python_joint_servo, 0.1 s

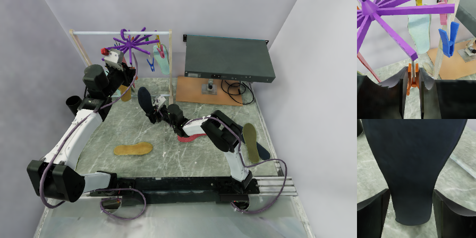R joints 47 124 67 51 -8 -2, 388 137 108, 58 81 -11, 82 -58 3, 58. L joints -10 75 67 7 14 0, 427 189 368, 91 -41 -1, -41 -91 0, 13. Camera -123 6 856, 52 -3 -85, -2 -100 2
right.servo_j([0.817, 2.168, 1.162, 0.898, -0.138, -0.040])
right.gripper.move(0.058)
left.servo_j([-0.173, 1.302, 1.175, 0.116, 0.250, 0.005])
left.gripper.move(0.013)

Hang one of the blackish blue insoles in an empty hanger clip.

right.servo_j([0.800, 2.206, 1.239, 0.960, -0.197, -0.063])
right.gripper.move(0.017)
left.servo_j([-0.174, 1.306, 1.182, 0.096, 0.251, 0.001])
left.gripper.move(0.000)
